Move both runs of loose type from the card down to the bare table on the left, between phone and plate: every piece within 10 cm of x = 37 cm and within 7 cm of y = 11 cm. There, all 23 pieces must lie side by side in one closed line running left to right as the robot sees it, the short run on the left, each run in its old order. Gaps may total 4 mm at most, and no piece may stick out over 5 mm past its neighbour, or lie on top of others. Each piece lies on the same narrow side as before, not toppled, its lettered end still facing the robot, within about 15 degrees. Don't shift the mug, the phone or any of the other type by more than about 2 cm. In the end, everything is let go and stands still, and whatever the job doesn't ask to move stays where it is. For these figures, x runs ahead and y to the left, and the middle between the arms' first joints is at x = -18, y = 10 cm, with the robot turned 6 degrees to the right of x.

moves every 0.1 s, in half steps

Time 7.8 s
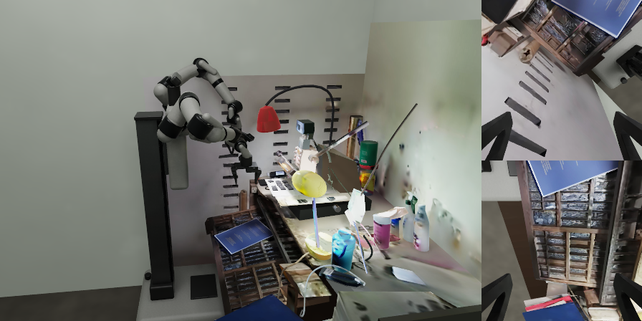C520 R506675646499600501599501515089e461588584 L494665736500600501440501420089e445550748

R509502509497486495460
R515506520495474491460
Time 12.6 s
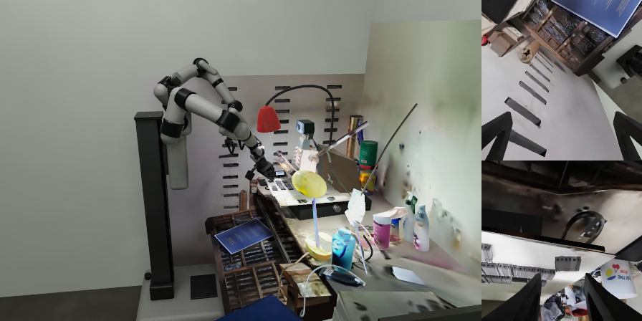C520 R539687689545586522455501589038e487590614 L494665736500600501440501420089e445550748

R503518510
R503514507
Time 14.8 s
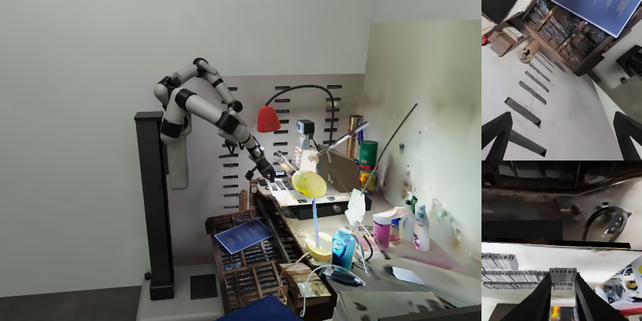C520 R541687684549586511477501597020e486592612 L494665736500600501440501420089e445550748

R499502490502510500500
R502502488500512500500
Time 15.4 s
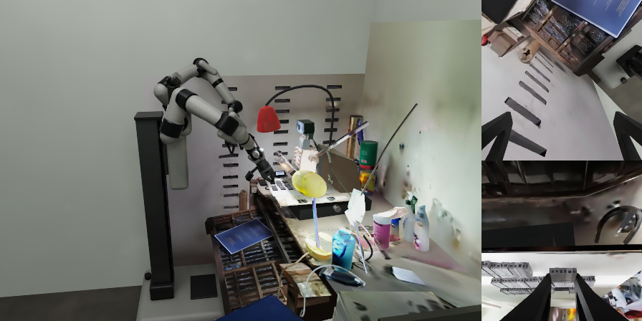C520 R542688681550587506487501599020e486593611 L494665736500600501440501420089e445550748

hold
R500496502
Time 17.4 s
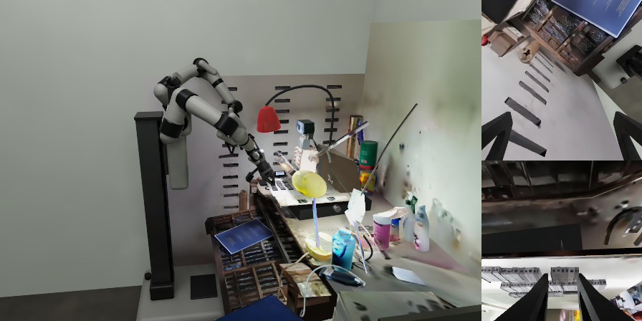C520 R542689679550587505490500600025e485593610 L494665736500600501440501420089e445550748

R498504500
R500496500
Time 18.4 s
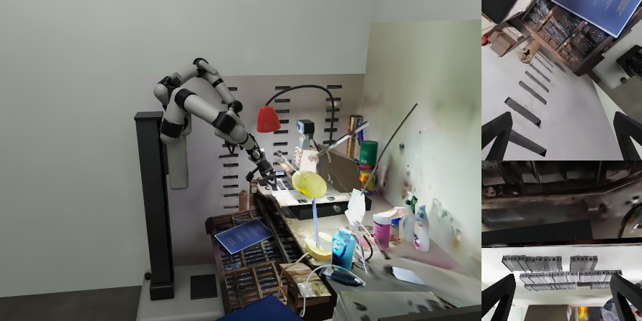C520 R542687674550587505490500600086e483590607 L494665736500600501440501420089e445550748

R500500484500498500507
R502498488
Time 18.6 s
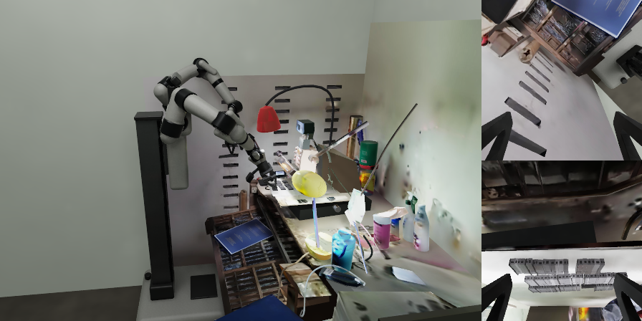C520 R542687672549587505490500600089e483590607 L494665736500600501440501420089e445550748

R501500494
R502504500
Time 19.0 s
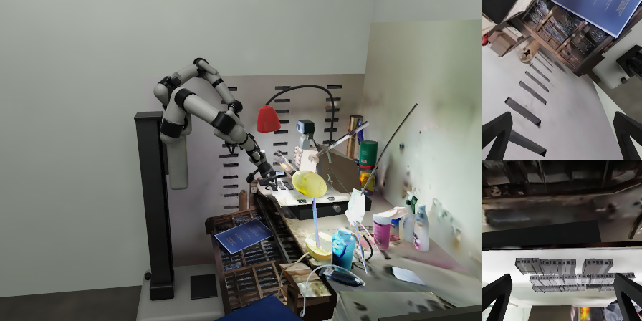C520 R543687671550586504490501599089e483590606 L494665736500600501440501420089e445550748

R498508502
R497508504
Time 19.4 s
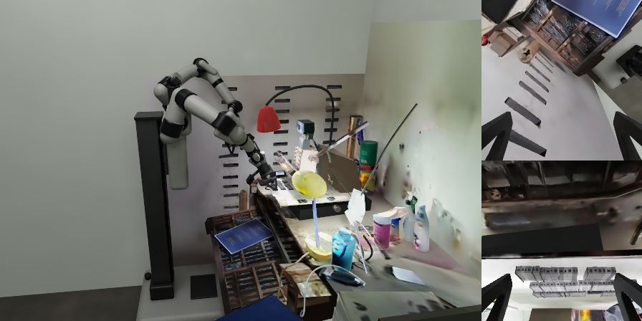C520 R543689671550587504490501599089e483591606 L494665736500600501440501420089e445550748

hold
R499498504
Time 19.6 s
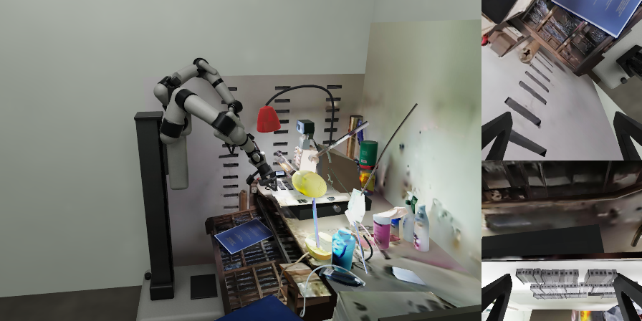C520 R543689671550587504490501599089e483591607 L494665736500600501440501420089e445550748

R501498504
R499498504
hold
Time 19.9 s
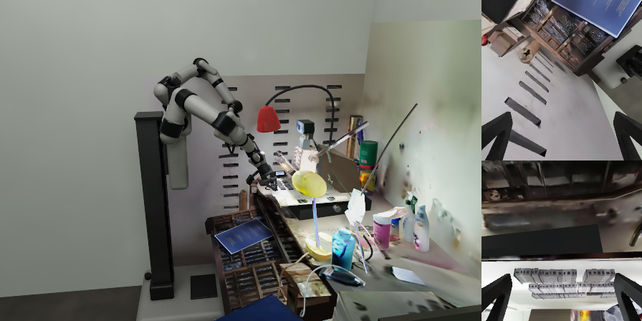C520 R543689671550587505490501599089e483591607 L494665736500600501440501420089e445550748

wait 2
R500500500500500500495
R500500500500500500495
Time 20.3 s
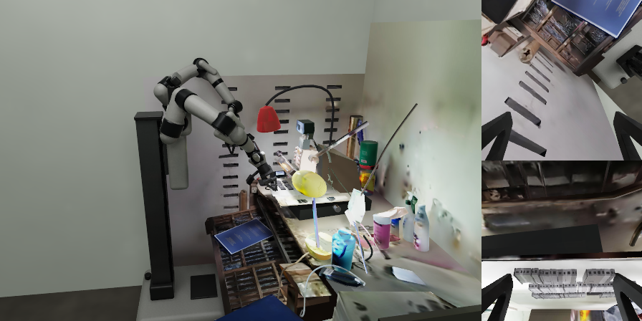C520 R543689671550587505490501599088e483591607 L494665736500600501440501420089e445550748

R500500500500500500493
R500500500500500500493
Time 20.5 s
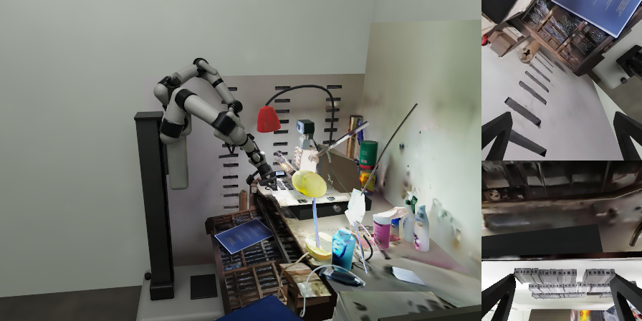C520 R543689671550587505490501599081e483591607 L494665736500600501440501420089e445550748

R500500500500500500493
R500500500500500500493
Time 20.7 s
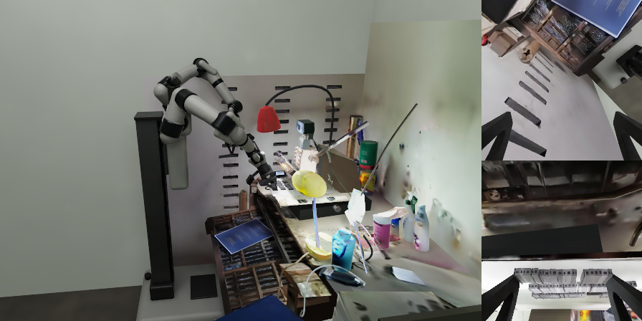C520 R543689671550587505490501599077e483591607 L494665736500600501440501420089e445550748

R500500500500500500493
R500500500500500500493
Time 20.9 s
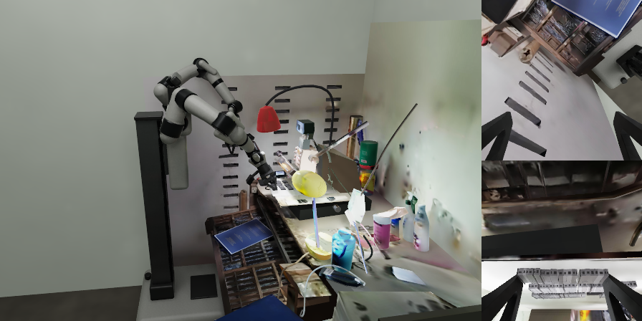C520 R543689671550587505490501599069e483591607 L494665736500600501440501420089e445550748

R500500500500500500493
R500500500500500500493
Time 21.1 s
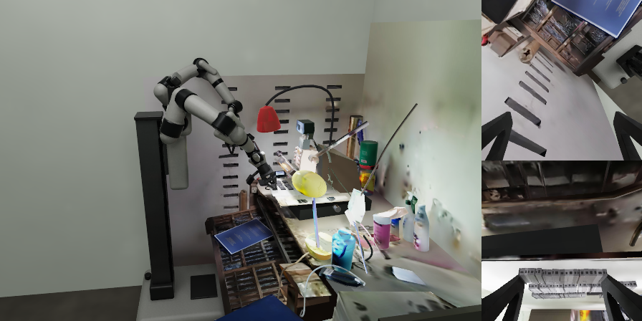C520 R543689671550587505490501599067e483591607 L494665736500600501440501420089e445550748

R500500500500500500493
R500500500500500500495
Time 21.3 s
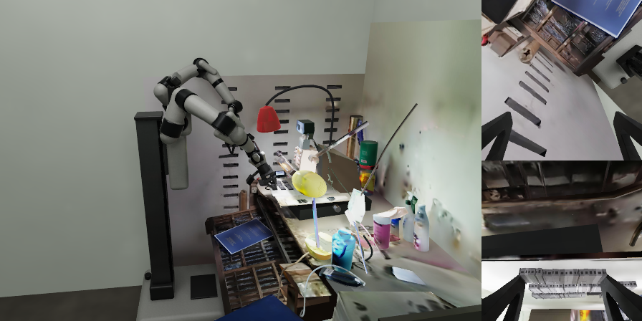C520 R543689671550587505490501599066e483591607 L494665736500600501440501420089e445550748

R500500500500500500506
R500490500
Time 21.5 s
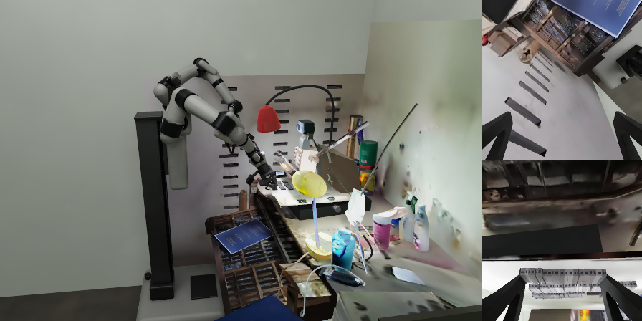C520 R543689671550587505490501599066e483591607 L494665736500600501440501420089e445550748

R500480500
R498484500
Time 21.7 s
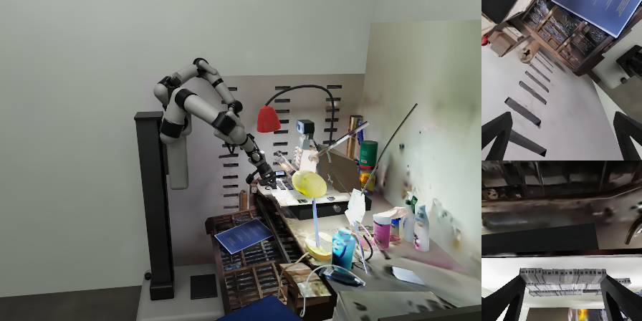C520 R542688672550586506489500599066e483591607 L494665736500600501440501420089e445550748

R502490498
R501496494
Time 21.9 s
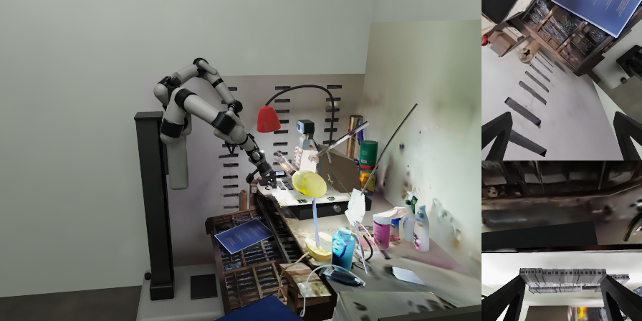C520 R542688672550586506488500599066e483590607 L494665736500600501440501420089e445550748

R501498496
R501498496
R501498496
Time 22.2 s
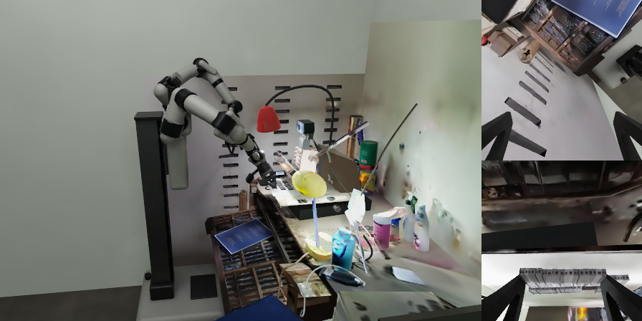C520 R542688672550586506489500599066e483590606 L494665736500600501440501420089e445550748

R501498496
R503496496
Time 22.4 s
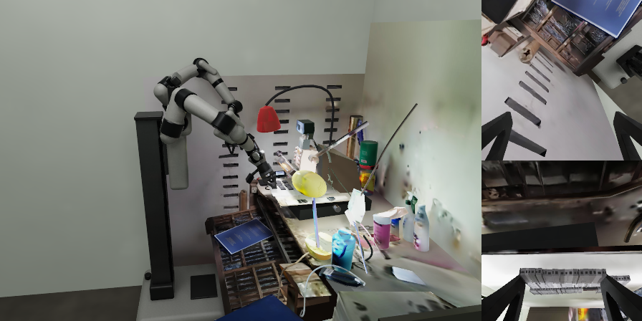C520 R542688672550587505489500599066e483590606 L494665736500600501440501420089e445550748

R502496498
hold
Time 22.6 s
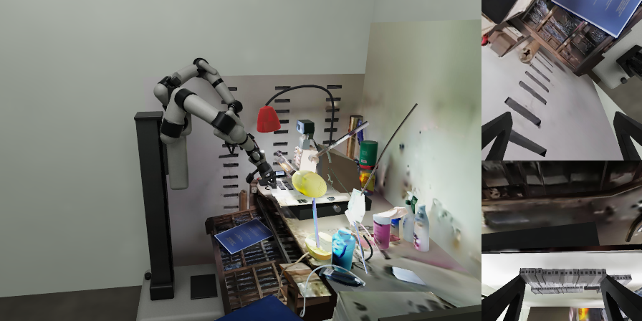C520 R542687672550587505489500599066e483590606 L494665736500600501440501420089e445550748

hold
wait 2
R490494515500496500500
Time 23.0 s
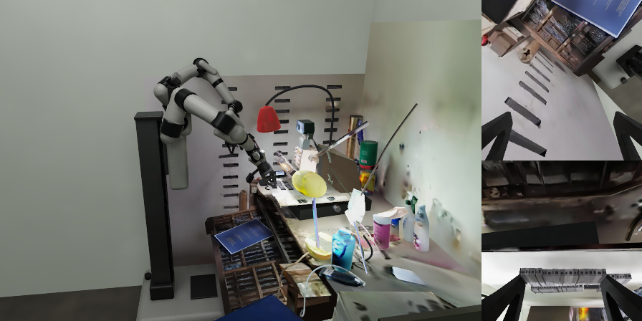C520 R542687672550587505489501599066e482590606 L494665736500600501440501420089e445550748

R479488531500490500500
R466492552500484500500
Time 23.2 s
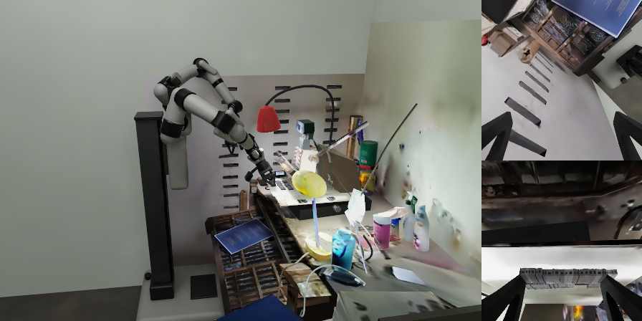C520 R541686674550587506487500599066e482589606 L494665736500600501440501420089e445550748

R461500559500484500500
R459506557500486500500
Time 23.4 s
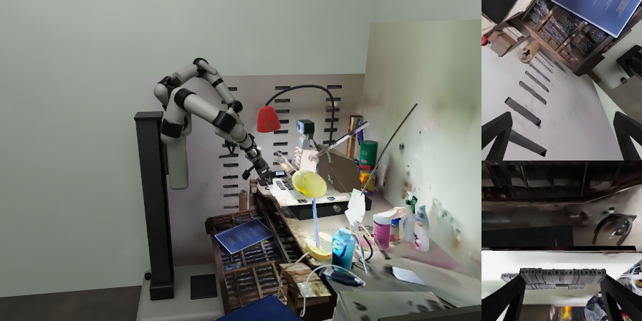C520 R536685681549587509481500598066e484590608 L494665736500600501440501420089e445550748

R461504557500486500500
R463504559500484498500
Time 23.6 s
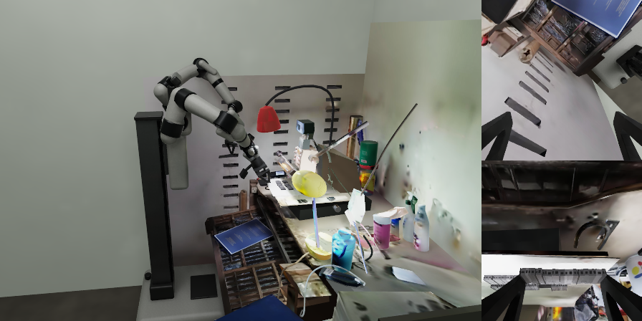C520 R533685686548587511477500597066e485590610 L494665736500600501440501420089e445550748

R461506563500484498500
R463516563500486500500
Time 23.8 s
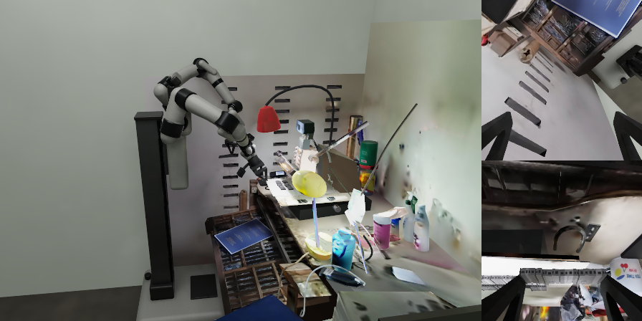C520 R530685690548587513473500596066e486591612 L494665736500600501440501420089e445550748

R466524566500488500500
R469528562500490500500
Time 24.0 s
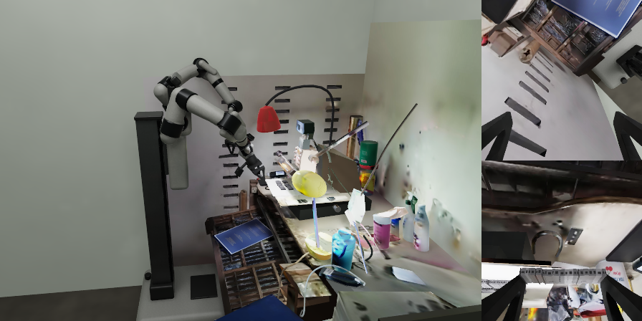C520 R527687699547587516468500595066e488594617 L494665736500600501440501420089e445550748

R480542556500492500500
R488554553
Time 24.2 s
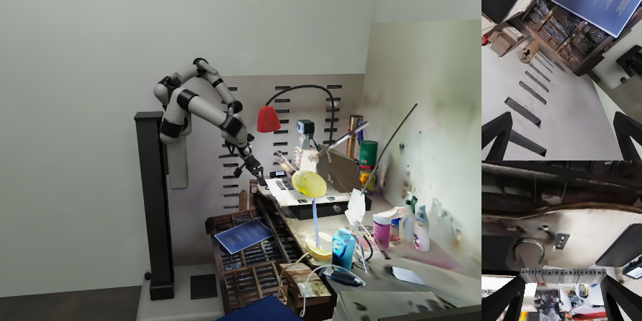C520 R526691704547587516467500594066e490598621 L494665736500600501440501420089e445550748

R489554549
R495554550
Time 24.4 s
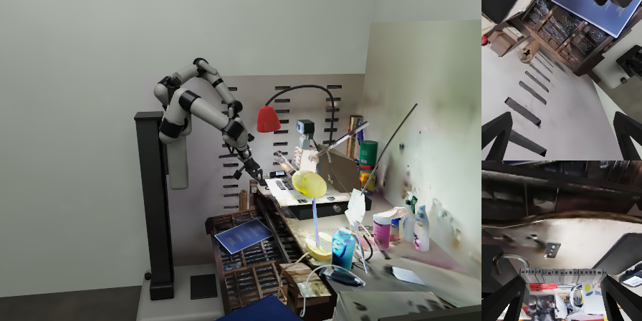C520 R525696708547587516466501594066e491603625 L494665736500600501440501420089e445550748

R505558549
R508556546
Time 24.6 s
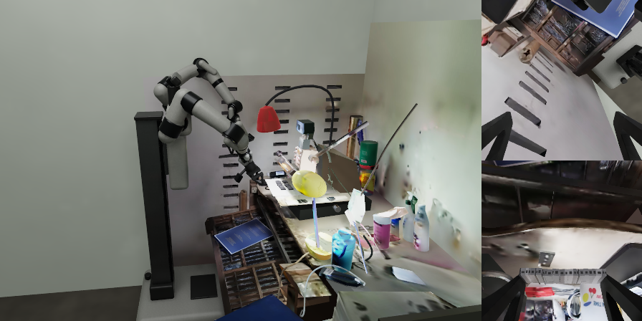C520 R527702711547587515467502594066e492607630 L494665736500600501440501420089e445550748

R519546549502502500500
R532538547504504499500
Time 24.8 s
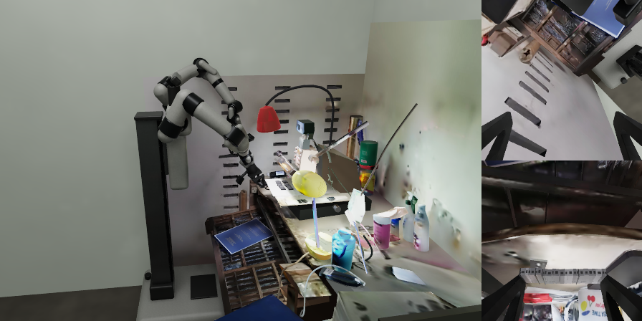C520 R530706715548587514469502595066e492612634 L494665736500600501440501420089e445550748

R535532539504504499500
R510520526
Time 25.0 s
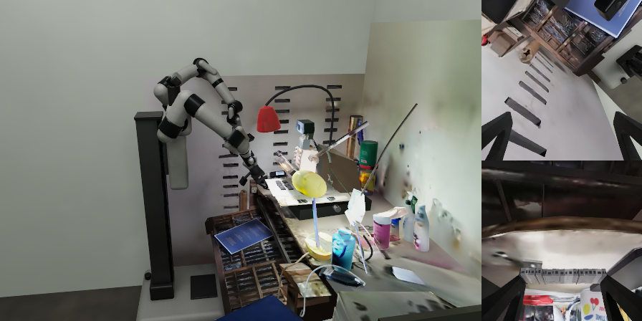C520 R533709717548587513472502596066e492614638 L494665736500600501440501420089e445550748

R509516523502500500500
R515518522
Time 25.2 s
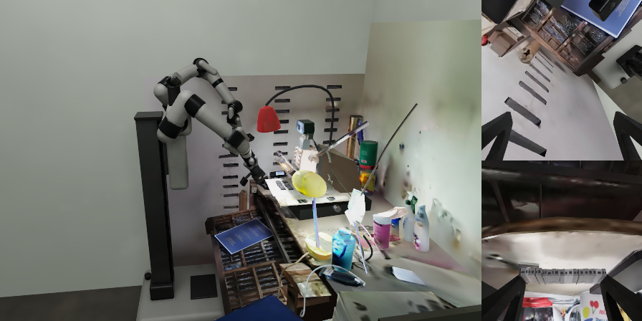C520 R535710718548587512473502596066e492616640 L494665736500600501440501420089e445550748

R519518521504502501500
R512514518
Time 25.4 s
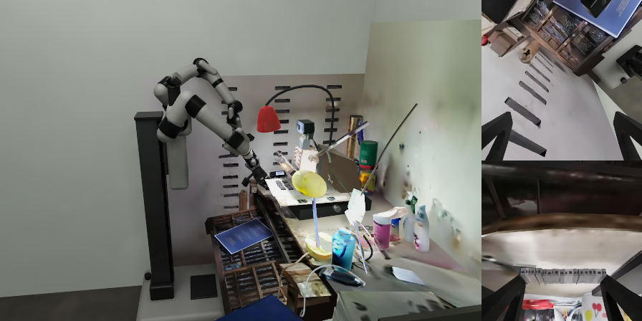C520 R537711719548587512474501597066e491617642 L494665736500600501440501420089e445550748

R504510517
R498512514
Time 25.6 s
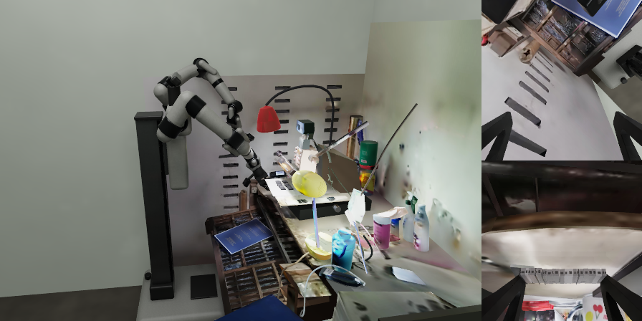C520 R538712720548587512474501597066e491618643 L494665736500600501440501420089e445550748

R496514512
R497514510
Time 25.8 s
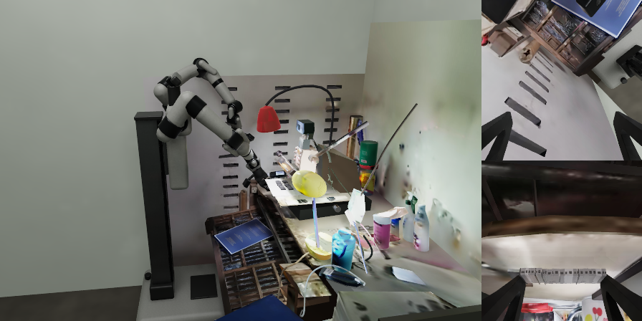C520 R538713720548587512474501597066e491618643 L494665736500600501440501420089e445550748

R499512510
R499512510
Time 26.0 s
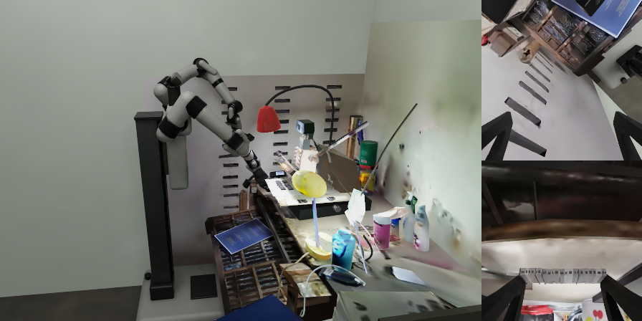C520 R538714720548587512474501597066e491619644 L494665736500600501440501420089e445550748

R497512510
R497512510
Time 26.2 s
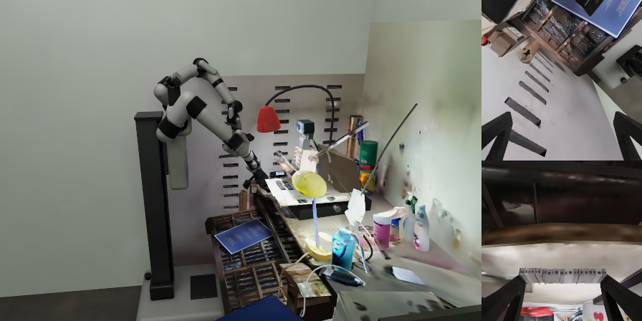C520 R538715720548587512474501597066e491620644 L494665736500600501440501420089e445550748

R497508510
R495504509
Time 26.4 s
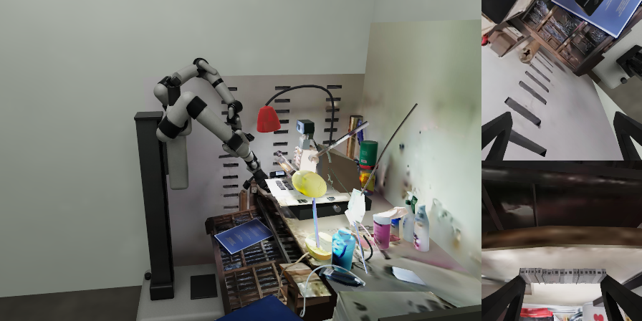C520 R538716720548587512474501597066e490620645 L494665736500600501440501420089e445550748

R497502510
R497502510
R495502509
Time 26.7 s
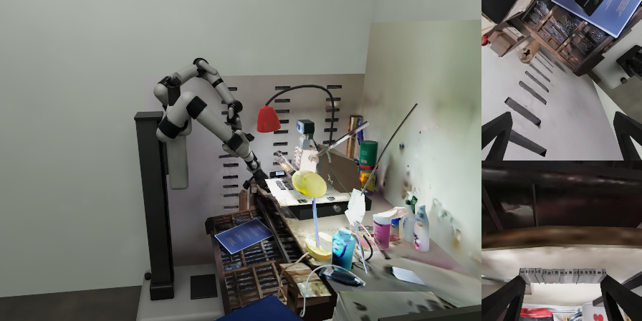C520 R538716720548587512474501597066e490620645 L494665736500600501440501420089e445550748

R497502510
R497502506
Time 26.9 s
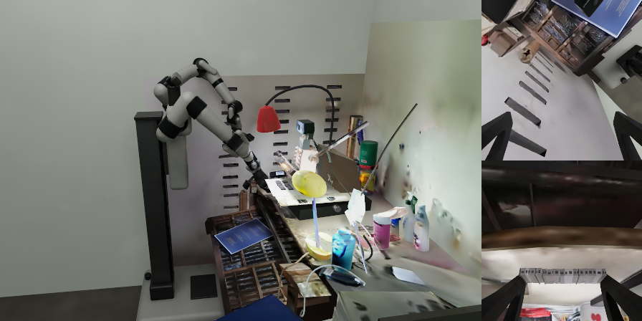C520 R538716720548587513473501596066e490620645 L494665736500600501440501420089e445550748

R497502504
hold
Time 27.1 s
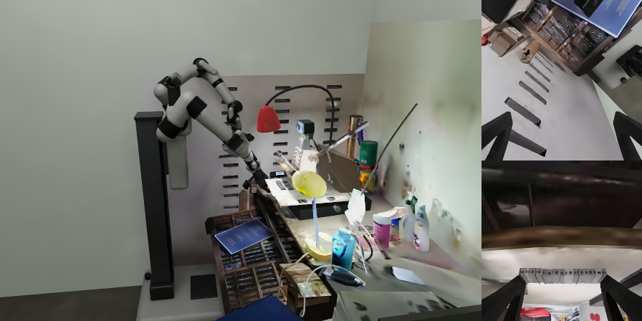C520 R538716721548587513473500596066e490620645 L494665736500600501440501420089e445550748

hold
R498500500
R498498498
R498498498500502500523
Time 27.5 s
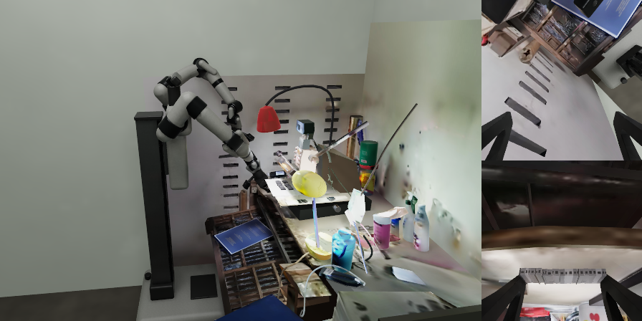C520 R538716721548587513473500596070e490620645 L494665736500600501440501420089e445550748

R500498498500502500523
R500498498498502500514
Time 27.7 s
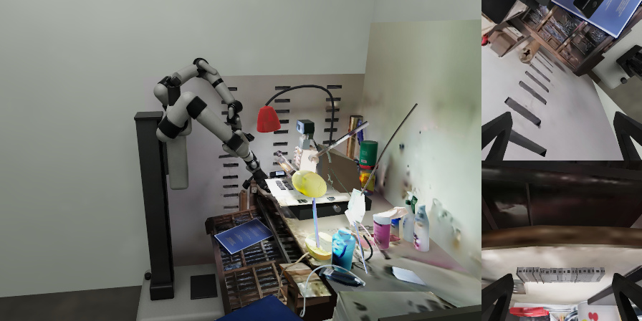C520 R538716721548586514473500596087e490620645 L494665736500600501440501420089e445550748

R501500496
R501500494
R501500494
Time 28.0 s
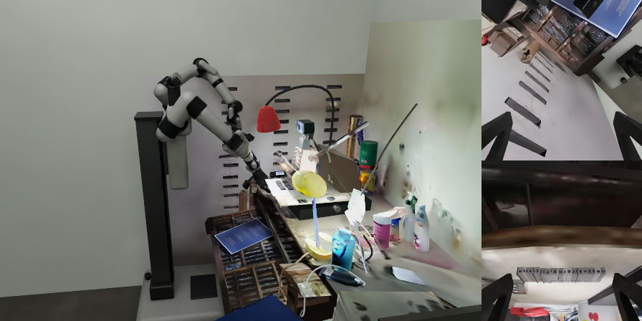C520 R538716721548586513473500596087e490620645 L494665736500600501440501420089e445550748

R503496492
R503488492
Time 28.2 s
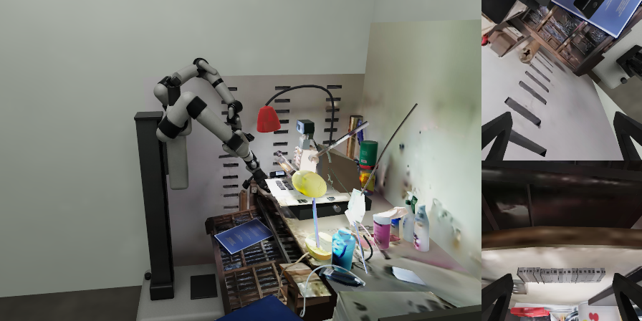C520 R537716721548587513473500596087e490620645 L494665736500600501440501420089e445550748

R501480494
R503474490
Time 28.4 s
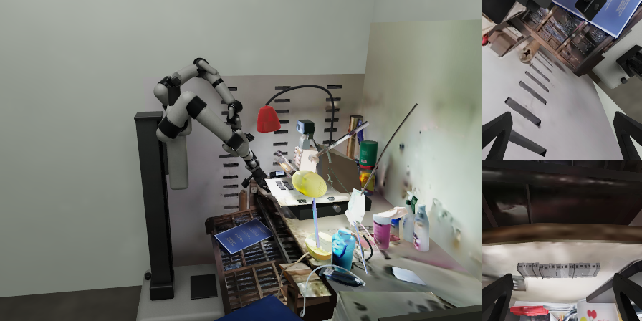C520 R537714721548587513473500596087e491619643 L494665736500600501440501420089e445550748

R476462486
R448452484
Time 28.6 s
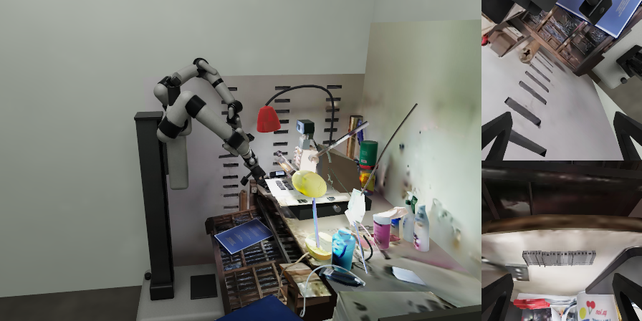C520 R533709721548587514473499596087e491617641 L494665736500600501440501420089e445550748

R462472486
R498492486
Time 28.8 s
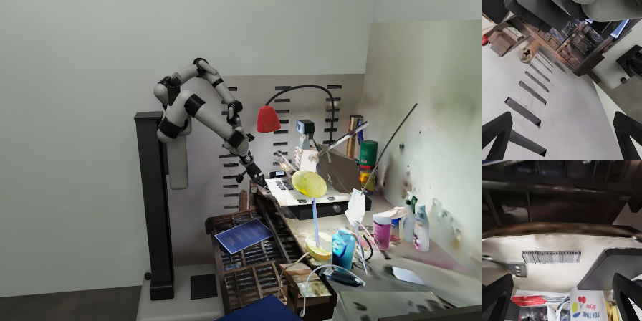C520 R528707721547587514472499596087e492615638 L494665736500600501440501420089e445550748

R512500484
R510500489
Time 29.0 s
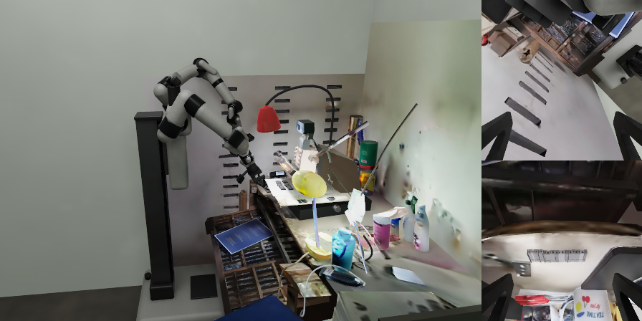C520 R529707720548587514473500596087e492615638 L494665736500600501440501420089e445550748

R505500495
hold
